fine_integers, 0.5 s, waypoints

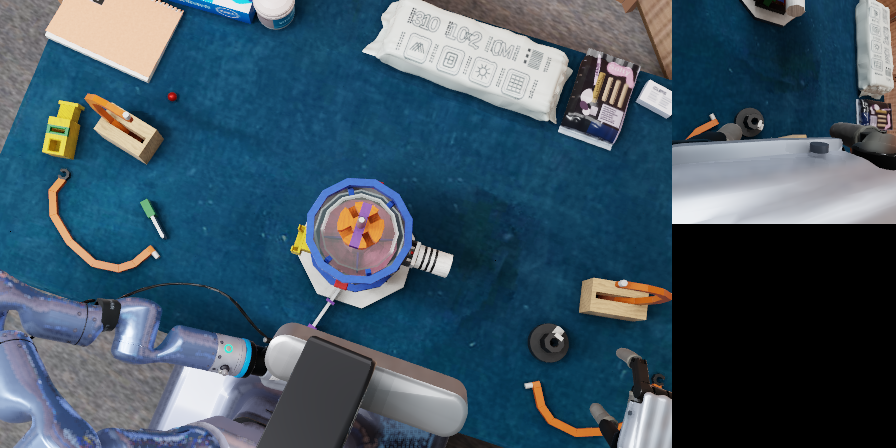R 307 -385 284, 39 52 -76, 88 2 47, 74, tips -23 60 137, -29 152 136, -29 84 76, -47 87 73, -63 88 64. L 208 40 34, 31 15 -94, -19 -96 -21, 14, tips 32 89 131, 37 124 129, 36 85 76, 53 87 71, 71 91 66. Camera 214 -22 1363, 16 6 -99, 35 -94 0
30744,-38467,28366,-18929,-22109,-10711,7387,-2312,6036,13731,-2917,15163,13612,-2940,8351,7640,-4715,8668,7302,-6347,8818,6417,20825,4021,3375,-29052,3272,-4350,1443,3170,8883,13112,3667,12378,12889,3585,8473,7647,5295,8679,7125,7051,9110,6564

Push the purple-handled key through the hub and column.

30758,-38442,28353,-18916,-22088,-10718,8017,-2314,6086,13728,-2918,15128,13613,-2940,8351,7639,-4715,8667,7301,-6347,8818,6417,23751,226,3655,-28900,-737,-3978,0,3171,8866,13121,3668,12387,12893,3584,8473,7644,5295,8679,7124,7051,9110,6563
